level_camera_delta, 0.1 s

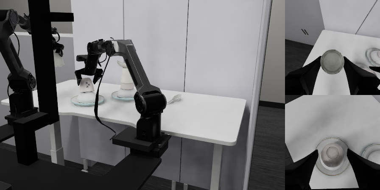R -295 318 1388, -33 84 44, 83 4 56, 83. L -470 180 1466, 13 64 75, 98 3 -20, 58. Camera 426, 0 27 96, 100 -1 0

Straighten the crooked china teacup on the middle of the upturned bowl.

R499501500501500500463 L500500500500500500498
